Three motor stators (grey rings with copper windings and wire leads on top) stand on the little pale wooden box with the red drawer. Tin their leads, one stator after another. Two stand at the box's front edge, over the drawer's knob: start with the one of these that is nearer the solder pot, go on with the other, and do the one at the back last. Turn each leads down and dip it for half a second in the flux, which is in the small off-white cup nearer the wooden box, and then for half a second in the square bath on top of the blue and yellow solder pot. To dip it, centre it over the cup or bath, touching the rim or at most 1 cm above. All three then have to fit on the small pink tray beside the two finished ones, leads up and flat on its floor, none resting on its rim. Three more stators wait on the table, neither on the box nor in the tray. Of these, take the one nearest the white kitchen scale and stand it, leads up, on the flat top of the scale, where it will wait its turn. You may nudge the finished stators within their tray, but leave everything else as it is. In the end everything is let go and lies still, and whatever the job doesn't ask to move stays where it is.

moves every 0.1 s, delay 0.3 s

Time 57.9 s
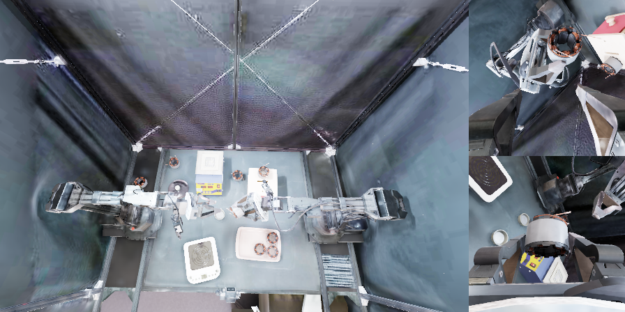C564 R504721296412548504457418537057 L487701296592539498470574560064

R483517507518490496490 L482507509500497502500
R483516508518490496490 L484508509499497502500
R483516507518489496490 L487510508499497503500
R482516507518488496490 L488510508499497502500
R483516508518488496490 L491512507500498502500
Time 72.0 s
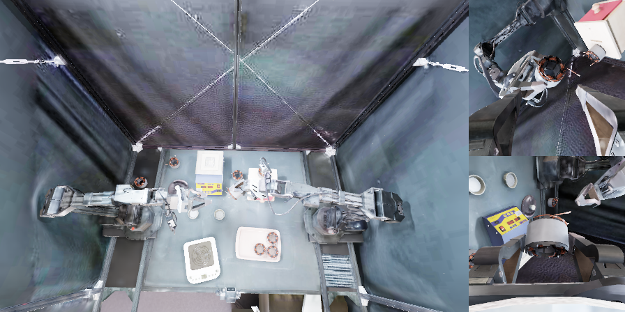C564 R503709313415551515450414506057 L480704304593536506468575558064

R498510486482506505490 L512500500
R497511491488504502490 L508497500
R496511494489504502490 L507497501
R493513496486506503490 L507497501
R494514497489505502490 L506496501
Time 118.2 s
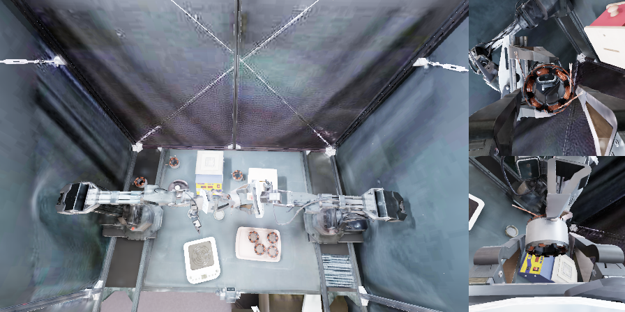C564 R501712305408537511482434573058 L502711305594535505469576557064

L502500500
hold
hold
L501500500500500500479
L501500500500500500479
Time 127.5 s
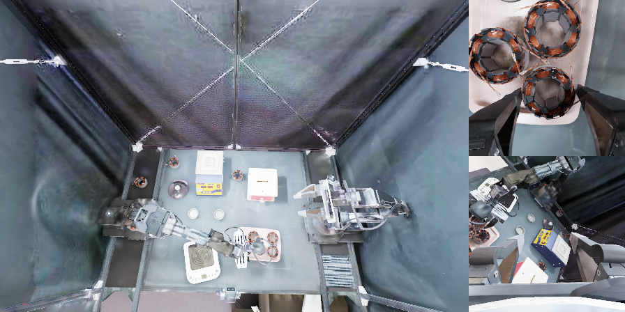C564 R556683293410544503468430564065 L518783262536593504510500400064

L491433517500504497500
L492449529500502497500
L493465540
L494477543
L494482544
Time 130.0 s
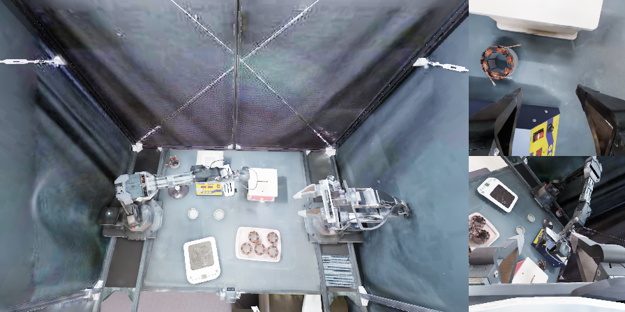C564 R556683293410544503468430564065 L502762339535593507516501401064

L501501529
L504506519
L506510511500501498500
L507510509
L506508509500502498500
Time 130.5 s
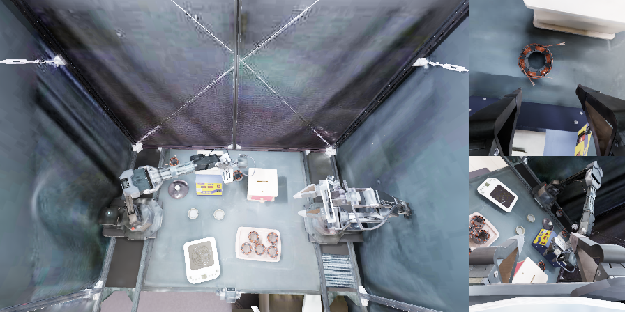C564 R556683293410544503468430564065 L501765353534594507517501401064

L505507508
L505504509
L505503509500500498500
L505503507
L506504507500501498500
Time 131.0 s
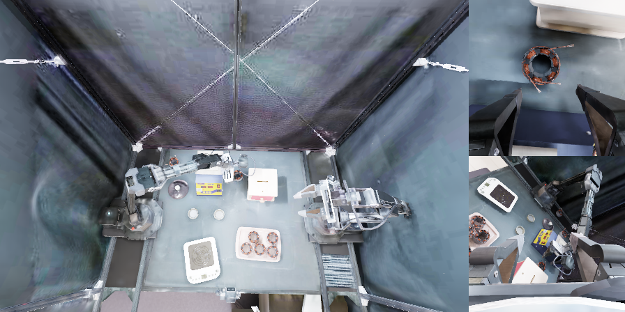C564 R556683293410544503468430564065 L502770355535594506514501401064

L505501506
L504498506
L504495506
L504495506
L504495505
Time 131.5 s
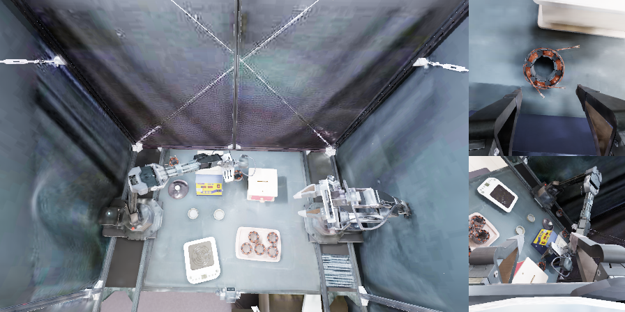C564 R556683293410544503468430564065 L502773356535594505512501401064

L503496504
L501498502
hold
hold
hold
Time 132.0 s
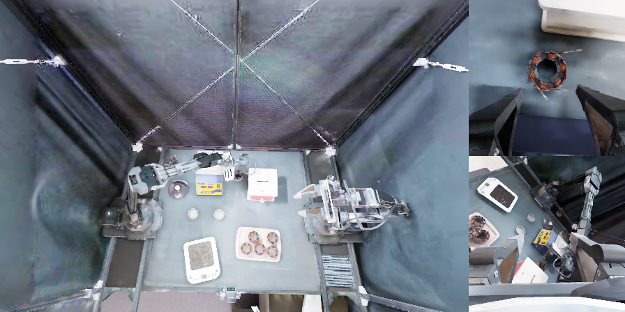C564 R556683293410544503468430564065 L503772357536593505513501401064

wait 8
L505511500
L509522501
L512531501500501501500
L514533498
L512527497
L510519497
L507510497
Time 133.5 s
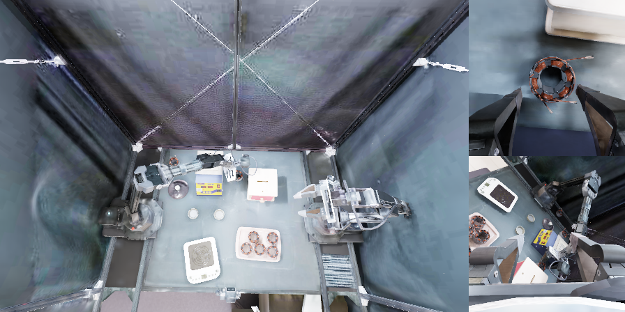C564 R556683293410544503468430564065 L506779359536593505513501401064

L504504496
L503500496
L503500495
L503500495
L502501496
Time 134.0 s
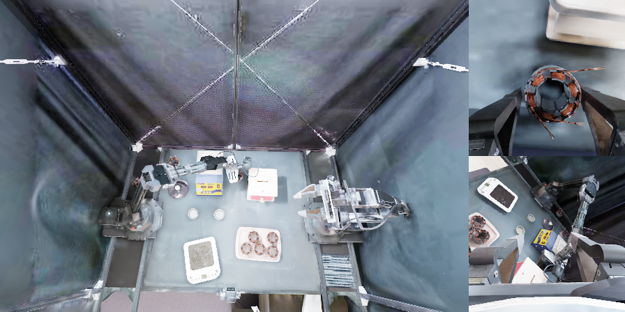C564 R556683293410544503468430564065 L508786359536593505513501401064

L502500497500501500479
L502499498500501499479
L500500499500501500487
L500501499500501500487
L500500499500500500487
L499480499
L499459499
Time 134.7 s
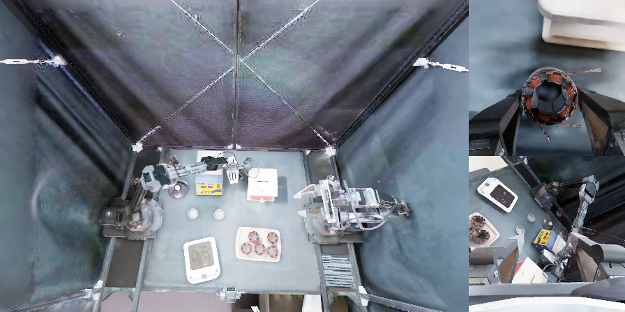C564 R556683293410544503468430564065 L509786358536593505512501401057

L499437496
L500420495502499497490
L497431485503499496490
L492448475502500496490
L488462468501502497490
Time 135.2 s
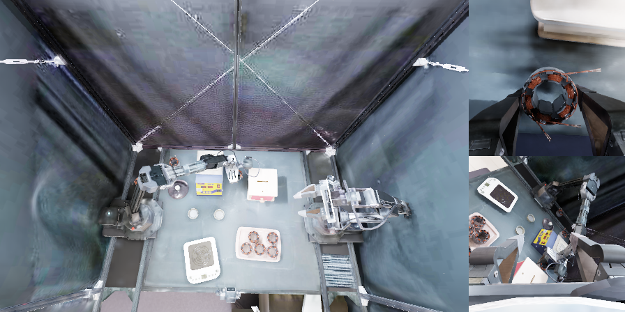C564 R556683293410544503468430564065 L507777357533594503512499401057

L490475478
L488484477
L484489473501501499490
L482489466501502499490
L488490473
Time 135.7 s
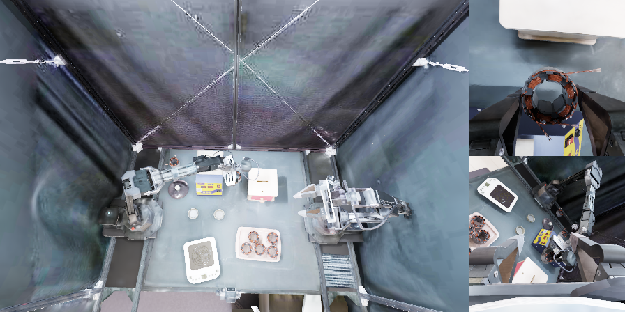C564 R556683293410544503468430564065 L504761345535594503510500400057

L488491472501502498490
L485492470501503498490
L483493465501504498490
L488494473500503498490
L488493473500503498490
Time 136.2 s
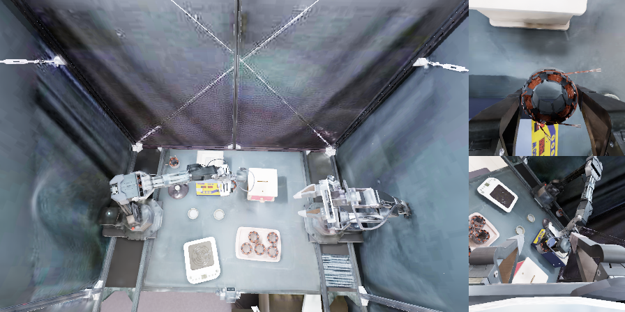C564 R556683293410544503468430564065 L498760333535594502506500400057

L485495471500503499490
L483495466501504499490
L488495473501503499490
L487496474500503499490
L485496472500504499490
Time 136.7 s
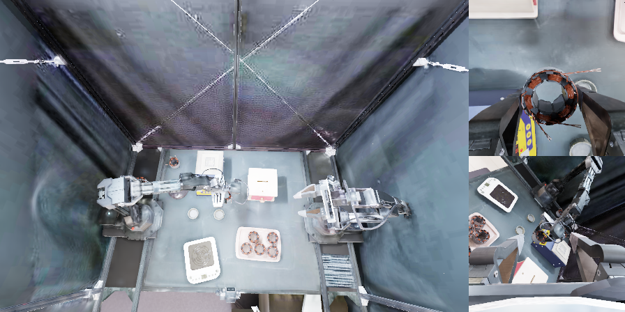C564 R556683293410544503468430564065 L492759319536593500499500400057

L482497466500505499490
L487497473500504499490
L488497474500505499490
L485498472500505499490
L482499465500506499490
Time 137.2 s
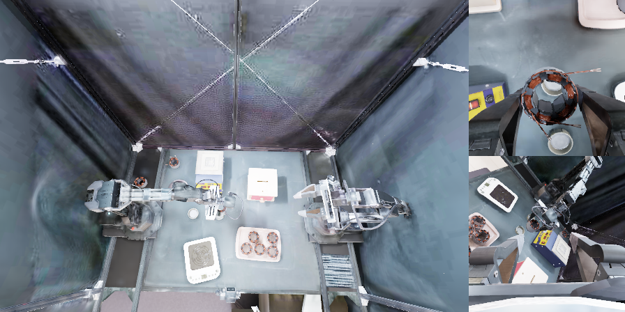C564 R556683293410544503468430564065 L486759303536593497490500400057

L487499474501505499490
L488500474501506500490
L486500473500506500490
L482501465500507500490
L487500474500505500490
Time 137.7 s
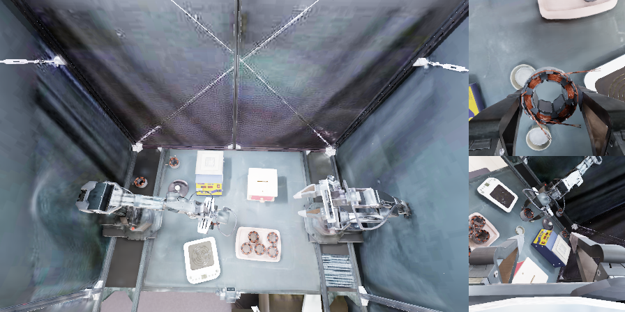C564 R556683293410544503468430564065 L481759291536593494481501402057

L487501474500506500490
L485503472500507500490
L483503465500508499490
L487502473500506499490
L488503475501506499490
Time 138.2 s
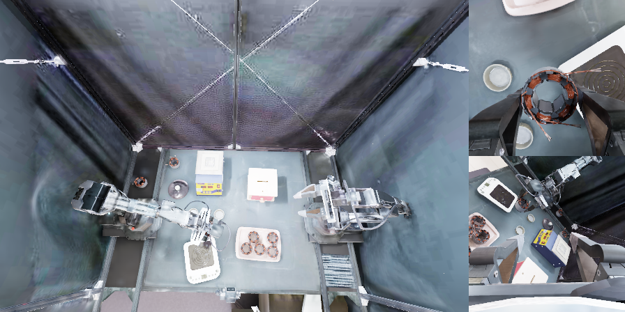C564 R556683293410544503468430564065 L475759279535593490472500404057

L487505474501507500490
L484507467500509500490
L487506475500507500490
L491513482500503500490
L493519489500501500490
